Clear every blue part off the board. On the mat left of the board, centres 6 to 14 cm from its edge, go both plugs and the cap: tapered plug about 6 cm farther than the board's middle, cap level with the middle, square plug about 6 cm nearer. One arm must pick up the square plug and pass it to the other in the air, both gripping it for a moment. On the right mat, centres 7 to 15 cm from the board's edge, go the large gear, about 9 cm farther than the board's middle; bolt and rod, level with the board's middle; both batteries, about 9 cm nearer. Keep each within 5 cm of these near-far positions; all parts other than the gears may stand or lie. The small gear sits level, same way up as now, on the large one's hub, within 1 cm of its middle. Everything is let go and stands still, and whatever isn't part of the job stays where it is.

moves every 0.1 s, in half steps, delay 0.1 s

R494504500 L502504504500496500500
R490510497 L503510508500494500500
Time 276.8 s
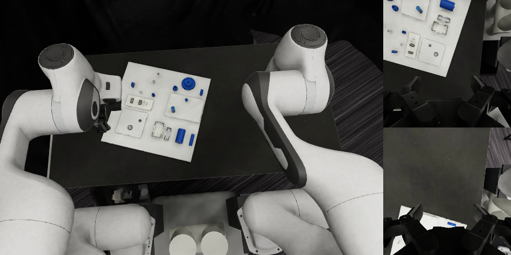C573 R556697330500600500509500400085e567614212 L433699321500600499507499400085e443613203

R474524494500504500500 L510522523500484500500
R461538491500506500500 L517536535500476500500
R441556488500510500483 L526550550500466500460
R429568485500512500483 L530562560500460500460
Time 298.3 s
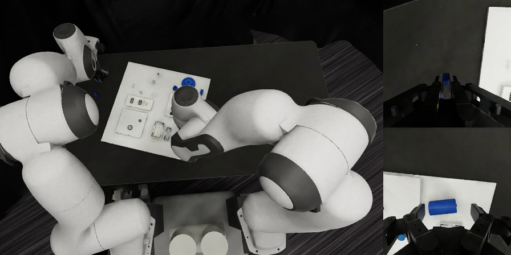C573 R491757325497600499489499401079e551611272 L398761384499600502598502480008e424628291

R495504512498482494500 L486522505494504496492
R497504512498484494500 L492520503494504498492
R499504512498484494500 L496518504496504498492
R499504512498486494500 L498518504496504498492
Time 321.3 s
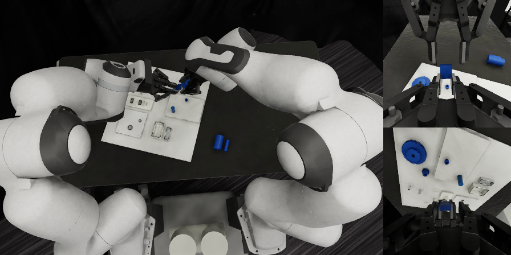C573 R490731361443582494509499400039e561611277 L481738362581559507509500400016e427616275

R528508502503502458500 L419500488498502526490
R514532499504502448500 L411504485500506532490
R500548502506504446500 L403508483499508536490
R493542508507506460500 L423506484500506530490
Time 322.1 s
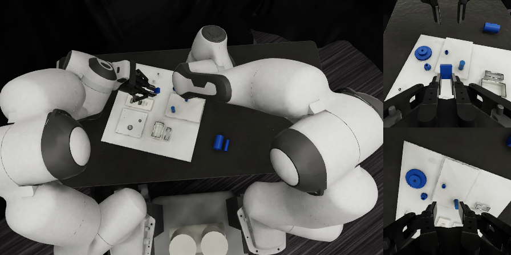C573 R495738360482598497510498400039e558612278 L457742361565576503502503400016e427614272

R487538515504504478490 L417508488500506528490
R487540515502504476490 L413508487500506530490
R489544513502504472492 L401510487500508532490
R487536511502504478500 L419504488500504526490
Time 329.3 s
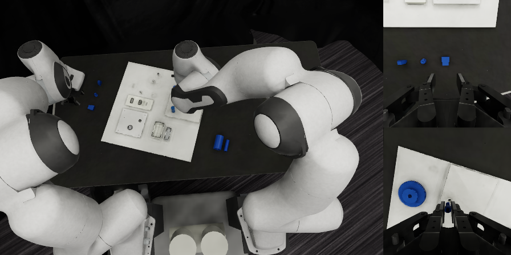C573 R495754362498600501506501400011e555619292 L386746356500600500477500403038e423614268

R593478433496496496490 L500504502
R600486425496496496490 L500504502
R581488440 L498502504
R581488440 L498502504
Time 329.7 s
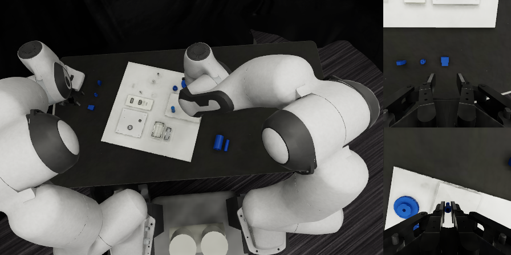C573 R506753356500600499506499400011e557615284 L386746356500600499477499403038e423614268

R583488438 L498502504
R593488433 L498502504
R580488444 L498502504
R585488442 L498502504
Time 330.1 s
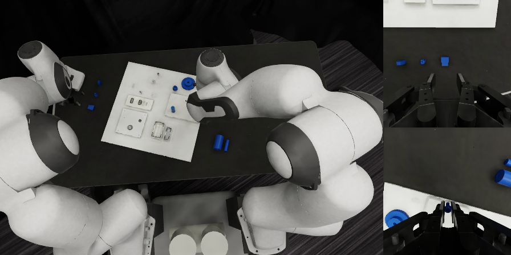C573 R515753350500600498506498400011e557611277 L386746356500600499477499403038e423614268

R589488440 L498502504
R597490435 L498502504
R582492446 L498502504
R586500446 L498502504
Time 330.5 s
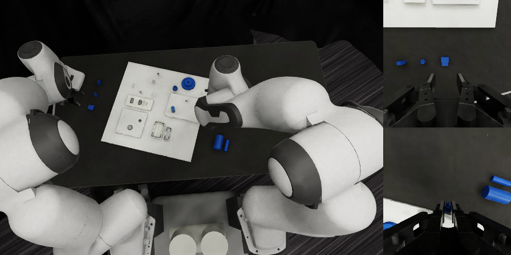C573 R525752344500600498507498400011e557609269 L386746356500600499477499403038e423614268

R586506446 L498502504
R576508452 L498502504
R567522457 L498502504
R555532464 L500502504
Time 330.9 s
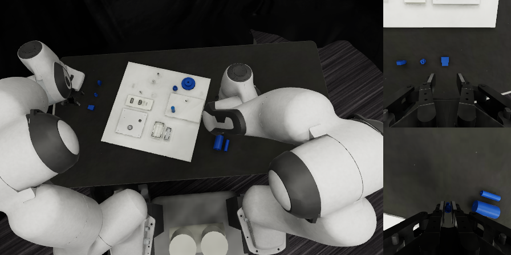C573 R533754339500600498507498400011e557608265 L386746356500600499477499403038e423614269

R546538469 L500502502
R538532475
R530534480
R521534486
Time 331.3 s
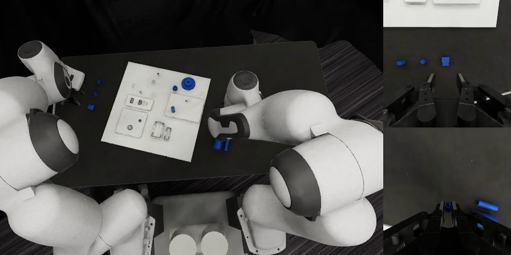C573 R537758336501600500507500400011e558608266 L386746356500600499477499403038e422614269

R517534487
R515534487
R515532487
R515526487
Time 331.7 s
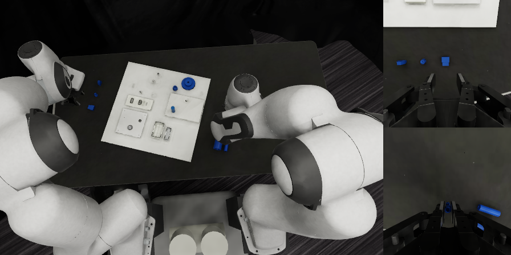C573 R538761336501600500509500400011e559609270 L386746356500600499477499403038e422614269

R513524489
R513524489
R513520491
R511516491
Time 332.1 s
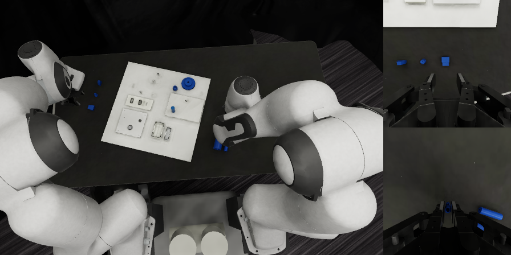C573 R538764336501600500509500400011e560610273 L386746356500600499477499403038e422614269

R511512491
R509508493
R509506493
R509506493
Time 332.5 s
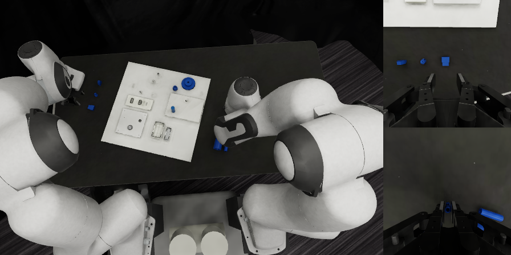C573 R539764336501600499508499400011e561610274 L386746356500600499477499403038e422614269

R509506493
R508504495
R506504494
R504502494
hold
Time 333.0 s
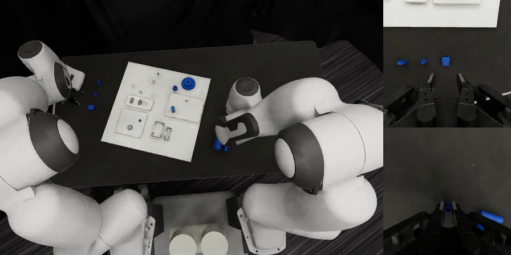C573 R540765335500600499507499400011e561610275 L386746356500600500477500403038e422614269

hold
hold
hold
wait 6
R500498502500498500517
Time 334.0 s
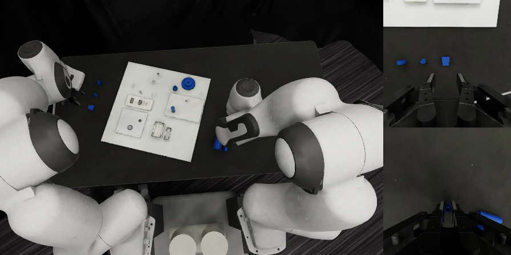C573 R540765335500600499507499400011e561610275 L386746356500600499477499403038e422614269

R500498502500498500517
R500498502500498500517
R500498502500498500509
R500488502
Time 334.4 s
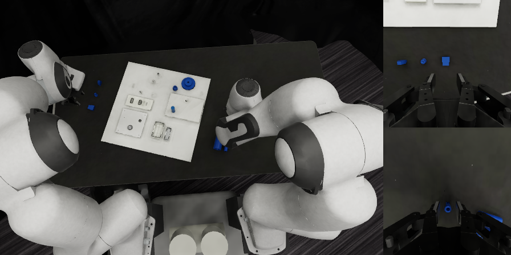C573 R540765335500600499507499400028e561610274 L386746356500600499477499403038e422614269

R500478502
R498450502
R498426500
R470406504
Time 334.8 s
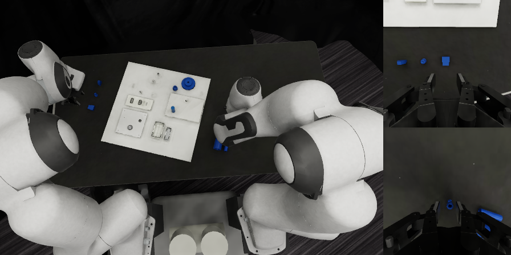C573 R539762336499600499508500400028e559609270 L386746356500600499477499403038e422614269

R441396510
R415418514
R401448515
R397476512
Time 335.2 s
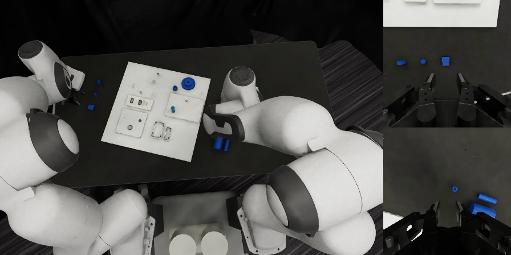C573 R530749339501600502510502401028e555607259 L386746356500600499477499403038e422614269

R425494506494506502500
R425504508492506501500
R419508514492506501500
R404510517490506501500
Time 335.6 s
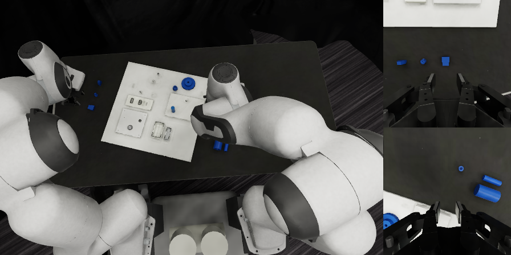C573 R519747341501600503510503401028e554607260 L386746356500600499477499403038e422614269

R421510512490506501500
R417510514490506503500
R413512515490504501500
R402510519492504501500
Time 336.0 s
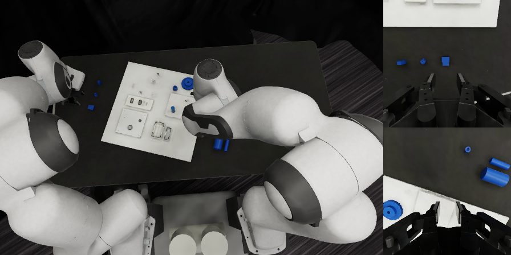C573 R508747344500600503510503401028e554609267 L386746356500600499477499403038e422614269

R419510514492504501500
R417512514490506501500
R417512516490506499500
R414512518492506499500
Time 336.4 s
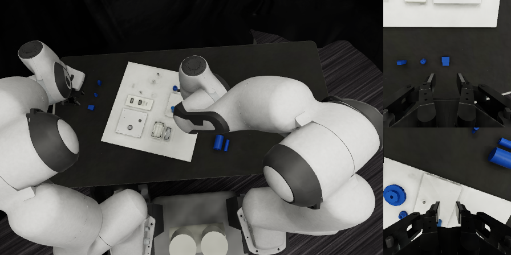C573 R497747346500600503510503401028e554611274 L386746356500600499477499403038e422614269

R425514514492504499500
R437516513492504497500
R449518512492506497500
R457518513492506497500
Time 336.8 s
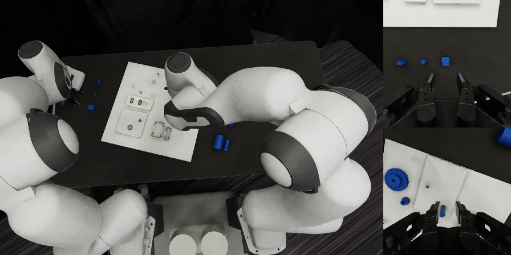C573 R487747348499600502510502401028e553613280 L386746356500600499477499403038e422614269

R463518511492506497500
R469518510492504495500
R471516508494504496500
R479514506494504496500
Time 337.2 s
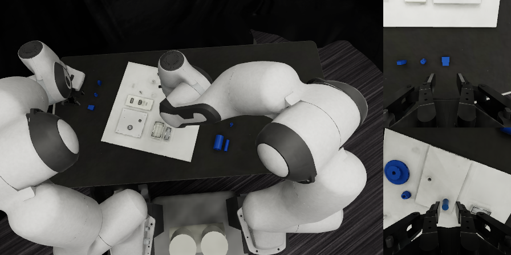C573 R482748349499600501510502401028e552615284 L386746356500600499477499403038e422614269

R482516505494504496500
R484518505494504496500
R482522505494504496500
R484520503494506496500
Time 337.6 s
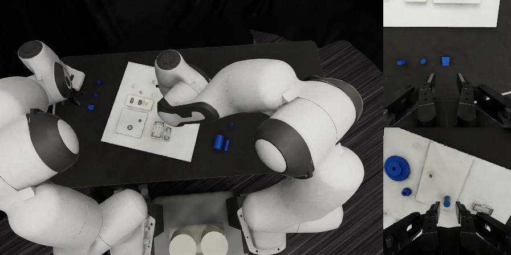C573 R480749350499600501510501401028e551616286 L386746356500600499477500403038e422614269

R488518501494506496500
R492514501494504496500
R494512502496504496500
R496510502496504496500
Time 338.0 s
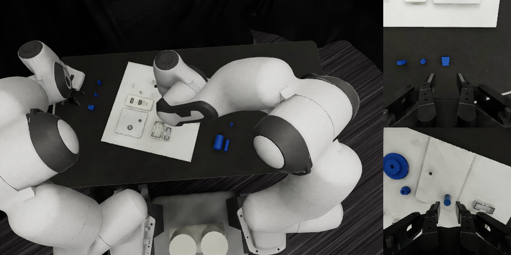C573 R480750350499600500509501400028e551617288 L386746356500600499477499403038e422614269

R494508502
R496506502
R498504502
hold
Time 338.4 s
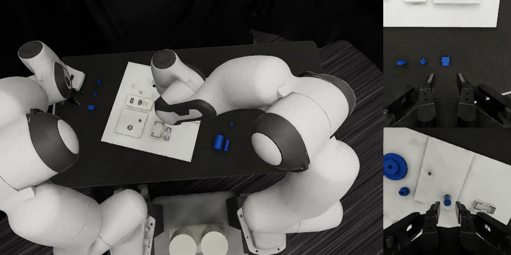C573 R479751350500600499508499400028e550618289 L386746356500600499477499403038e422614269

hold
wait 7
R500504498
R500510498
R500526498
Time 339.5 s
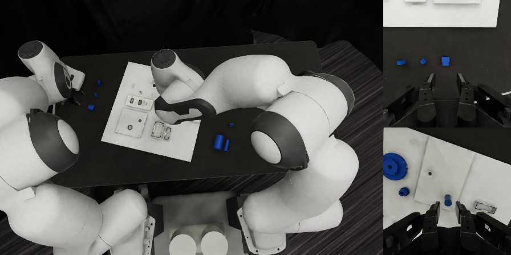C573 R479751350501600499508499400028e550619290 L386746356500600499477499403038e422614269

R500540496
R500550496
R496554498
R494546500
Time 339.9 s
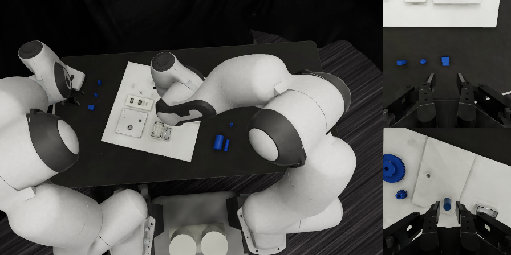C573 R480756350503600499508499400028e549620292 L386746356500600499477499403038e422614269

R492538501
R490524503
R490514503502500506500
R490508505502500506500
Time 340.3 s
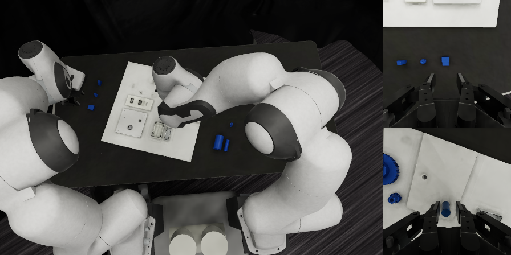C573 R480760349503600498508498400028e549622294 L386746356500600499477499403038e422614269

R490506505
R492506505
R492506505
R494508504502500504472
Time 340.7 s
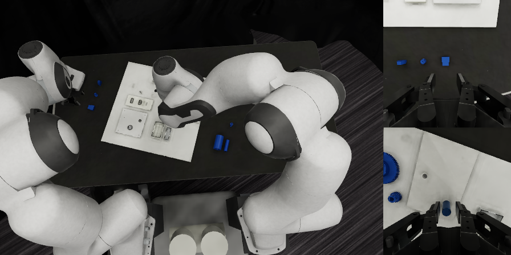C573 R479760350501600499508499400028e548622294 L386746356500600499477499403038e422614269

R496508502500500502472
R498506500500500502475
R500502498500500500485
R500502498500500500486
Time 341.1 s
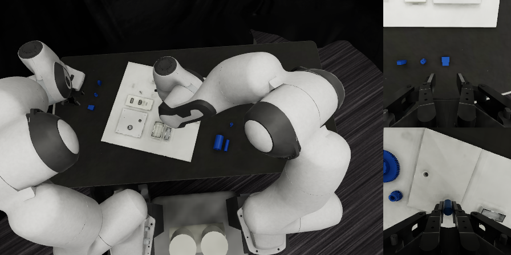C573 R479760350500600499508499400015e549622294 L386746356500600499477499403038e422614269

R500502498500500500486
R500492498500500500486
R500482498
R502456498
R506428496
R533418490
R559412484
R563428483
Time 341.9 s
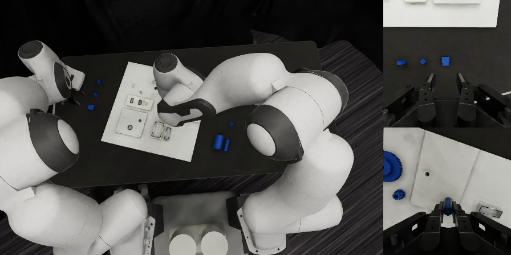C573 R480754351498600499507499400015e550619291 L386746356500600499477499403038e422614269

R586450470
R599470461498498494490
R610478454
R587482462
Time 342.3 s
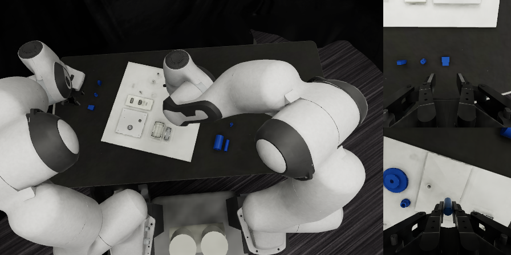C573 R490750349499600499507499400015e553614283 L386746356500600499477499403038e422614269

R589482465
R591482465
R601482463
R585482468
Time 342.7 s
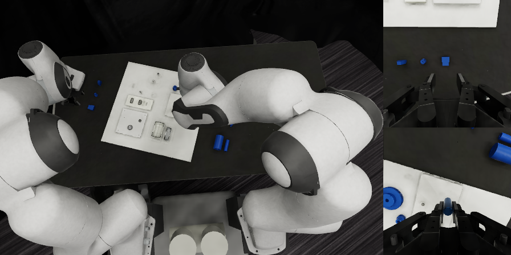C573 R502750346499600498507498400015e554611276 L386746356500600499477499403038e422614269

R589482469
R593484467
R605486466
R586486470
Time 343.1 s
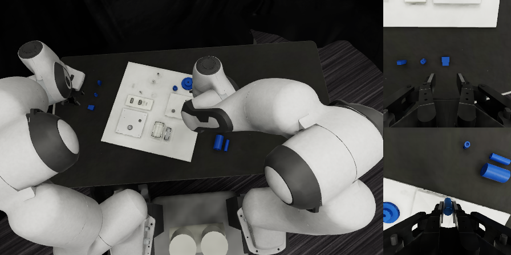C573 R512750342499600498507498400015e555609269 L386746356500600499477499403038e422614269

R590494471
R588500471
R574502473
R566516477
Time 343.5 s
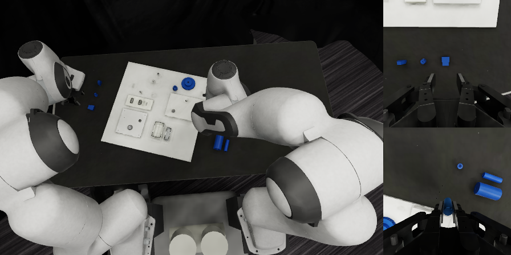C573 R523751340500600498507498400015e555608264 L386746356500600499477499403038e422614269

R552526480
R543532483
R533526486
R525528490
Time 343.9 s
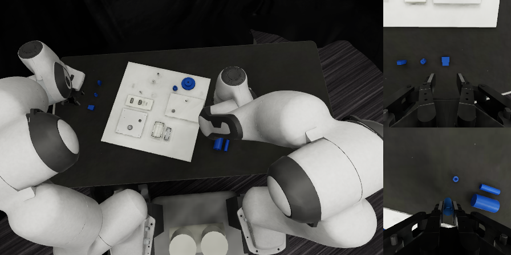C573 R528754338500600500507500400015e556608264 L386746356500600499477499403038e422614269

R519528493
R514528495
R512528495
R512526495
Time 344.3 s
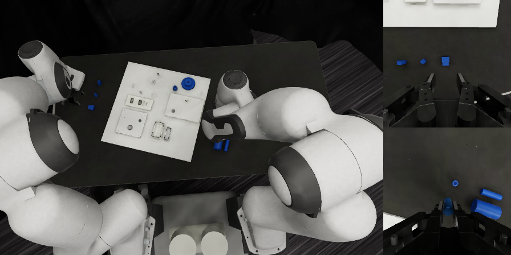C573 R529758338500600500509500400015e557608268 L386746356500600499477499403038e422614269

R512518495
R510518497
R510518497
R510514497
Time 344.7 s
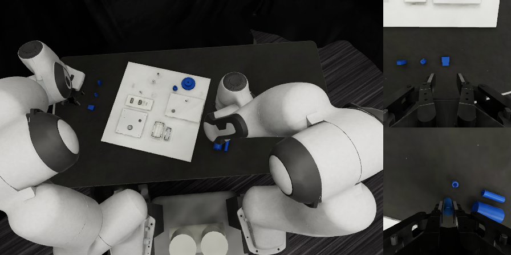C573 R530760337500600500509500400015e558609271 L386746356500600499477499403038e422614269

R510510497
R510506499
R510502499
R510500501
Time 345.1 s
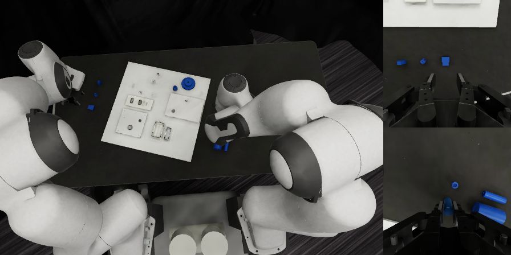C573 R530762337500600500509500400015e559610273 L386746356500600499477499403038e422614269

R510500499
R506500498
R504500496
R500500496
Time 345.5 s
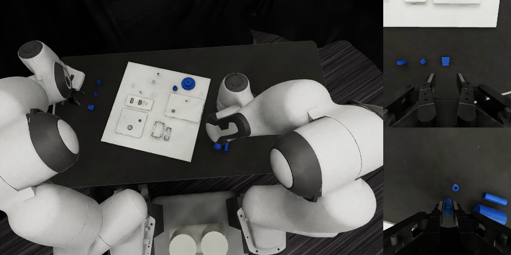C573 R531762338500600500507500400015e559610273 L386746356500600499477499403038e422614269

R498500496
R498500496
R498500496
R498500496
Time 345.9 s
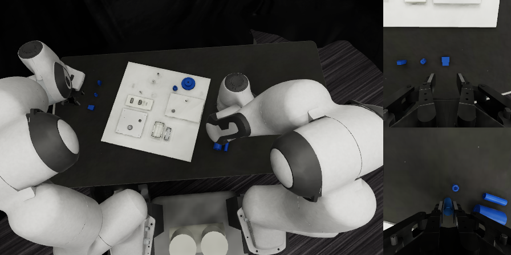C573 R531762337500600500508500400015e559610273 L386746356500600499477499403038e422614269

R500500496
hold
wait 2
R500500496500500500516
R500502496500500500516
